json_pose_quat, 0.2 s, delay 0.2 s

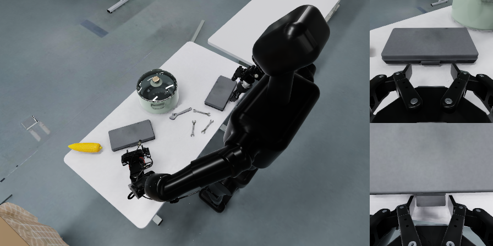R 276 -305 22, 31 6 -95, 22 -98 0, 60. L 456 343 56, 73 -42 -54, -50 -86 0, 75. Camera -53 507 1113, 34 -37 -86, -75 -66 -1
{"right": {"position": [0.276, -0.305, 0.022], "rotation": [0.015, -0.981, -0.108, -0.158], "gripper": 0.060}, "left": {"position": [0.456, 0.343, 0.056], "rotation": [0.125, 0.848, -0.228, 0.462], "gripper": 0.075}}

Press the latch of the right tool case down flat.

{"right": {"position": [0.272, -0.305, 0.027], "rotation": [0.011, -0.985, -0.109, -0.137]}, "left": {"position": [0.455, 0.343, 0.056], "gripper": 0.076}}
